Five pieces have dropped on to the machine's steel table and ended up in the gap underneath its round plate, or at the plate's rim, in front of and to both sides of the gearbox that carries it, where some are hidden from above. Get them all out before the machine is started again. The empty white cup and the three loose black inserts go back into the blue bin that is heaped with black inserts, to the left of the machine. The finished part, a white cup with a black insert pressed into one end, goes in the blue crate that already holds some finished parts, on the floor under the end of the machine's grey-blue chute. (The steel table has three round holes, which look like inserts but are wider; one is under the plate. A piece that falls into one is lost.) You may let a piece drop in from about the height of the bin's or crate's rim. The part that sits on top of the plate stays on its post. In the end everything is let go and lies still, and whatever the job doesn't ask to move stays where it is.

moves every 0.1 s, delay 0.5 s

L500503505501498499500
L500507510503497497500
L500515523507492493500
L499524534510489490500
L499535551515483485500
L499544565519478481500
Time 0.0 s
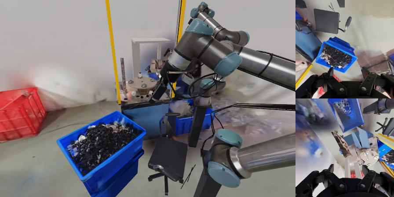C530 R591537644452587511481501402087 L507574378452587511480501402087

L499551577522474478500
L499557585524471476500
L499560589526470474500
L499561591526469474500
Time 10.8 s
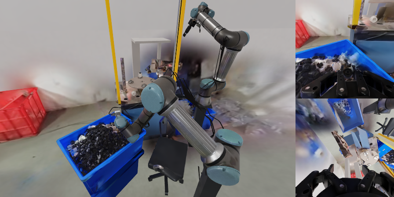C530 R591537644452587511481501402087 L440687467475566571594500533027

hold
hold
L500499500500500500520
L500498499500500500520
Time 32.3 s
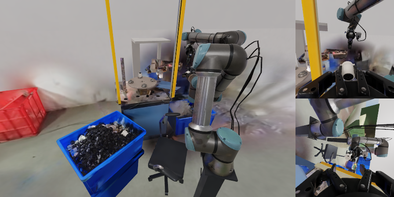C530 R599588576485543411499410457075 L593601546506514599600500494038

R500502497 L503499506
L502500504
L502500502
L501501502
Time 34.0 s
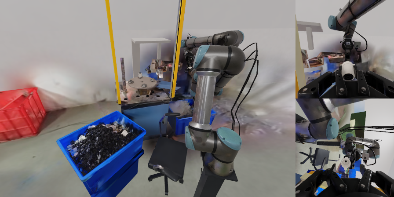C530 R600593568490531405498405469075 L599598558507514599600500493038

R496512468
R497510474
R497508479
R498505486
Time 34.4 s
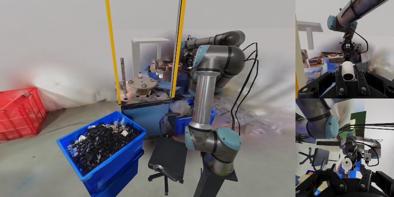C530 R599596562490531405498405469075 L599598558507514599600500493038

R499503491
R500502495
R500501498
hold
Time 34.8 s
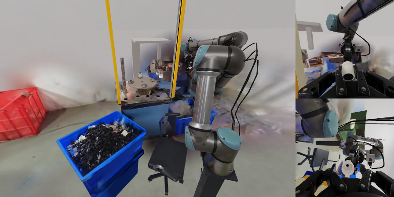C530 R598599555490531406498405469075 L599598558507514599600500493038

R500500500500500500460
R500500500500500500460
R500499500500500500460
hold
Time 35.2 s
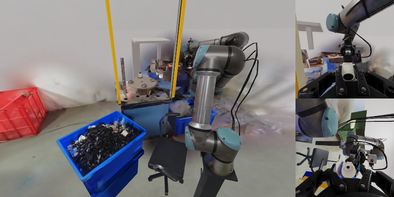C530 R598600553490531406498405469075 L599598558507514599600500493038

R500500500500500500460
R500500500500500500460
R500500500500500500463
R500500500500500500463
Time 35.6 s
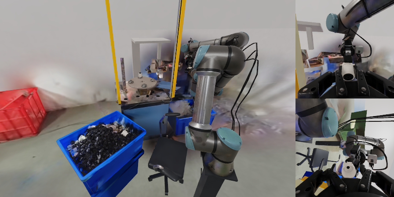C530 R598600553490531406498405469062 L599598558507514599600500493038

R500500500500500500463 L500499500500500500526
L500499500500500500526
L497501493500500500526
L494503486500500500526
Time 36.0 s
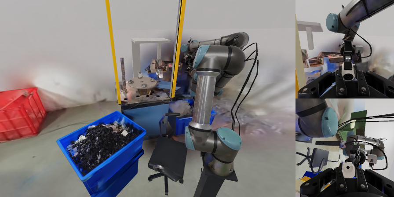C530 R598600553489531406498405469037 L599598558507514599600500493038

L486508466500500500524
L479513449500500500509
R503503504501501500490 L466522435499499500500
R506507509 L455529427498498500500
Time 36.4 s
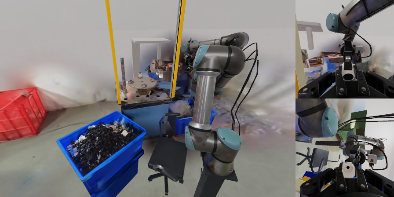C530 R598600553489531406498405469037 L599598558507514599600500493039

R515517521505503500490 L440540432495495500500
R523527532507504500490 L428548440492493499500
R534540547511506500490 L418555452489491499500
R543550559514508500490 L411561462488489499500
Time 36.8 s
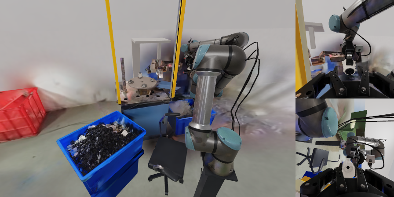C530 R598600553489531406498405469037 L595600549507514599600500493064

R551559569516509500490 L411563477488489499491
R556564576518510500490 L413564490488489499491
R559567579519510500490 L422562509490490499491
R561569582519510500490 L430559525492491499490
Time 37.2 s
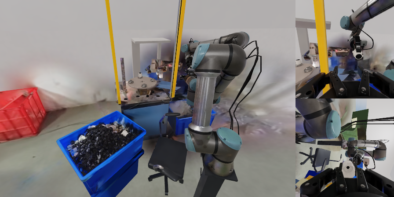C530 R602604558487535407497406465037 L581609534503518598600499497064

R562569583520511500490 L438556540494492500500
R562570584520511500490 L444555549495493500500
R560573580520511500490 L447554555496493500500
R557576576519510500490 L449554558497494500500
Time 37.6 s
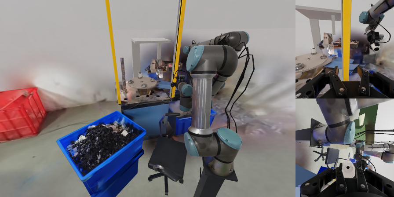C530 R613618575480547414495412453037 L560624528494528596600499507058

R550583566519510500490 L450553560497494500500
R543590557518510500490 L450553561497494500500
R533600543517509501490 L451553561497494500500
R525608532516509501490 L451553561497494500500
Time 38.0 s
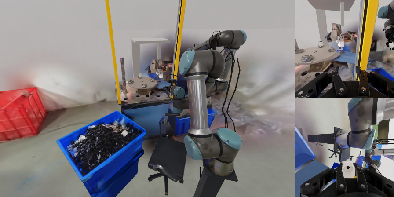C530 R627635595473560425490421440037 L545637538488533594599499513054

R518615523516509501490 L453550557497494500500
R514619517516509500490 L456547553497495500500
R511621514516509500490 L465539543498496500500
R510621512516509500490 L472531533498497500500
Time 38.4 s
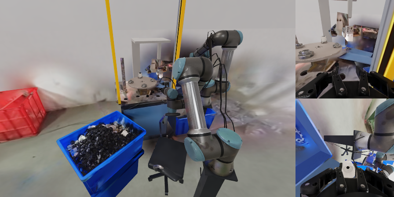C530 R638655611467571438485431429037 L533649552483535592598499518054

R509621511515509500490 L482521522
R509621510515509501490 L489514513
R509622510515509501490 L494509507
R509622510515508501490 L497506503
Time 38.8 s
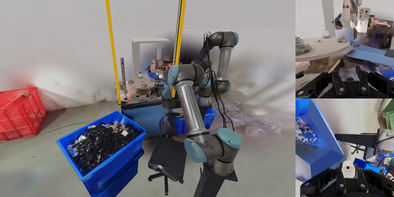C530 R642682617462578451480441422037 L522660566479537591597500523054

R509621509515508500490 L498504501
R509619509515508500490 L499503500
R508607509514508500490 L500502500
R507597507513507500490
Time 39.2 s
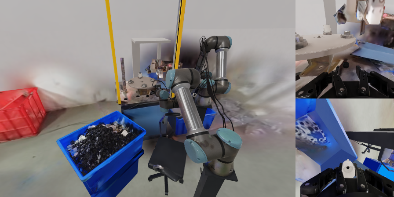C530 R644712621458583464475451416037 L518664571478537590597500524054

R505576505510506500490
R504558504507504500490
R503538502505503500534
R502522501503502500534
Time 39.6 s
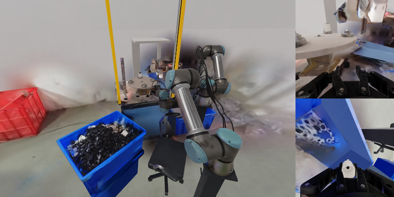C530 R646740624456587477469462413037 L517665571477538590597500524054

R501512500501501500534
R501506500501500500534
R501503500500500500527
R501502500500500500511
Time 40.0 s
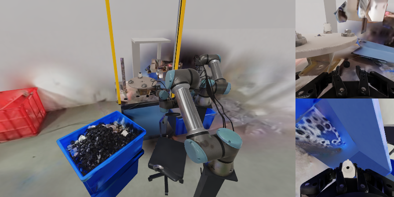C530 R647759625455588487465469411037 L517665571477538590597500525054

hold
hold
hold
hold
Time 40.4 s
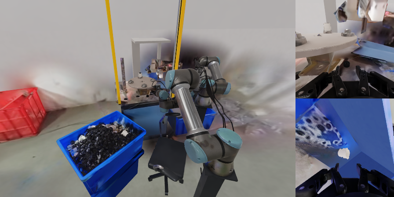C530 R647761625455588488465470411071 L517665571477538590597500524054

hold
hold
hold
hold
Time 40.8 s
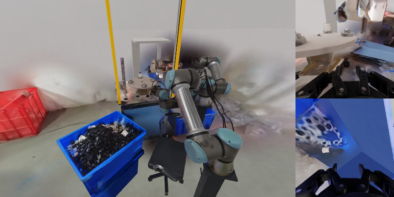C530 R647761625455588488465470411070 L517665571477538590597500524054

hold
L498501503
L497503507
L495505516
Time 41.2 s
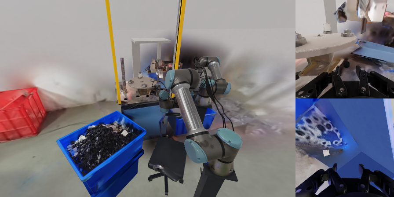C530 R648761625455588488465470411070 L517665571477538590597500524054

L493510524
L492513529
L491513533
L491513531
L492512529
L493511523
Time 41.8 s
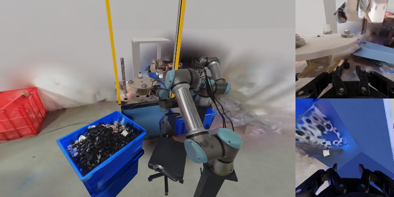C530 R648761625455588488465470411070 L517665573477537590597500524054

L495509518
L496507512
L498506507
L498505504
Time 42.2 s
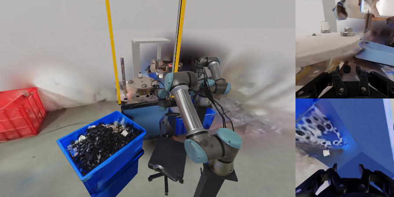C530 R648761625455588488465470411070 L515667581477537590597500524054

L499504501
L499504500
L499503500
L499503500
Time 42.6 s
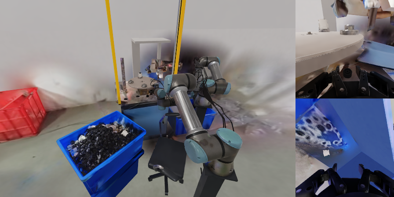C530 R648761625455588488465470411070 L513669585477537590597500524054

L499502500
hold
hold
hold
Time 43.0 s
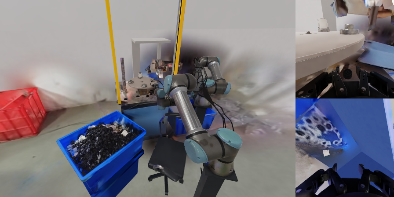C530 R648761625455588488465470411070 L513669586477537590597500524054

hold
hold
L501499500500500500460
L501499500500500500460
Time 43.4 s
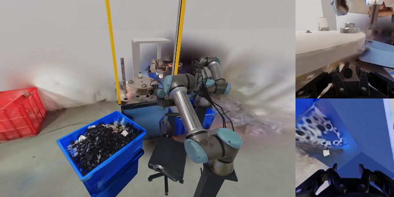C530 R648761625455588488465470411070 L513670586477538590597500524054

L501499500500500500460
hold
L500499500500500500460
L500499500500500500471
L500499500500500500473
L500499500500500500473
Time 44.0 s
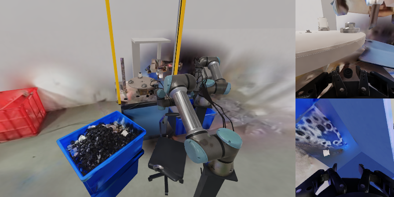C530 R648761625455588488465470411070 L513670586477538590597500524043

L500499500500500500473
hold
hold
hold
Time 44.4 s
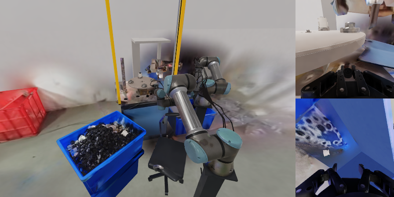C530 R648761625455588488465470411070 L513670586477538590597500524028

hold
R500494500 L500499499
R500488500 L501497497
R500472500 L503494489
R500458500 L505490481
R500442500 L506487467
R500429500 L507484456
R500426500 L500485441498499500490
R499426499 L492486430497499499490
R499438499 L476492419495499499490
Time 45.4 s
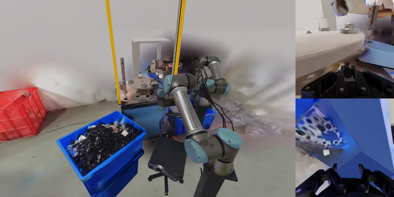C530 R648757625455588488465470411070 L513669584477538590597500524028

R499451499 L462497412494499498490
R500467499 L450504406493498498490
R500480499 L441510403493498498490
R500489499 L437513401493498498490
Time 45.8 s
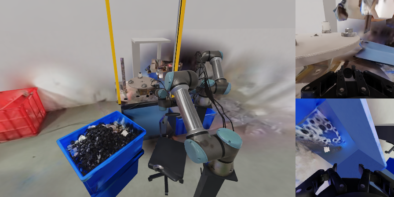C530 R648741626455588488465470411070 L515665573477539589597500525028

R500495499 L434515400493498498490
R500497499 L433516400493498498490
L432517400493498498490
L432517400493498498490
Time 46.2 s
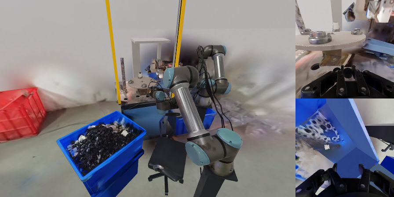C530 R647730625455588488465470411070 L506665552477544587597500526028

L432517400493498498490
L432518399492498498490
L432518399492498498490
L433520400492498497490
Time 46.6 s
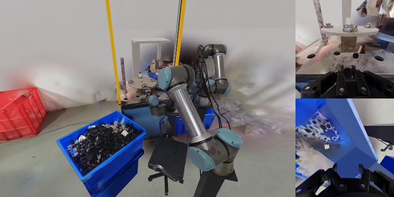C530 R647729625455588488465470411070 L490669528476549584596500528028

L433522400493497497490
L433526401493497497490
L433528402493497498490
L436531406493498498490
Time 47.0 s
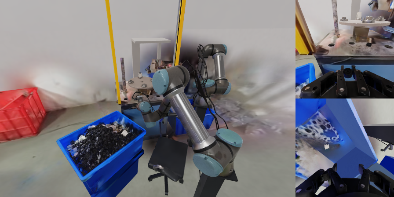C530 R647728625455588488465470411070 L474673504476555580596500529028

L439532410493498498490
L451527426495499498490
L461523441496499498490
L474516461
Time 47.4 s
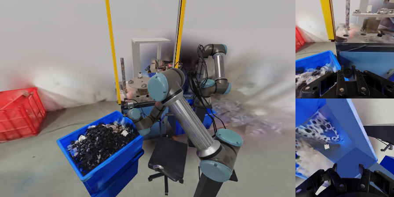C530 R647728625455588488465470411070 L458678480475560576595500531028

L484510476
L491506487
L496504494
L498503497
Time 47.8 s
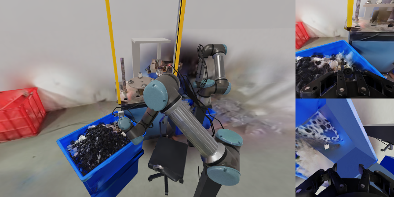C530 R647728625455588488465470411070 L445685460475565572595500533028

L499502499
L499502499
hold
hold
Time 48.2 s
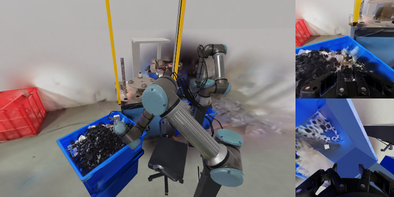C530 R647728625455588488465470411070 L441687454475566571594500533028

L500500500500500500520
L501499499500500500520
L501499499500500500520
L501499499500500500520
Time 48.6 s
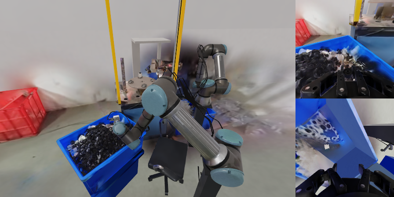C530 R647728625455588488465470411070 L441687454475566571594499533028

L505497506500500501525
L508495512500500501510
L518489527501501501507
L527484541501501501507
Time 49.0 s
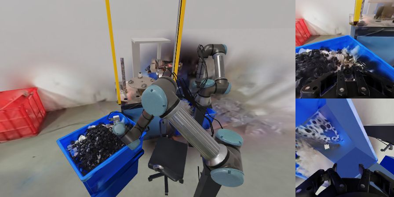C530 R647728625455588488465470411070 L441687454475566571594499533029

L539477559502502501500
L549472573502502501500
L557469584503502501500
L562468591503502501500
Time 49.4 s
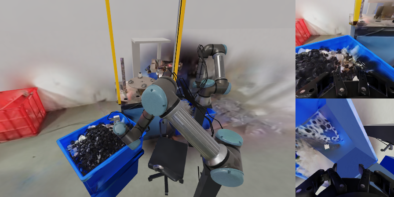C530 R647728625455588488465470411070 L442687455475566571594500533052

L566470595503502501500
L567473597503503501500
L569475598504503501500
L569477598504503501500
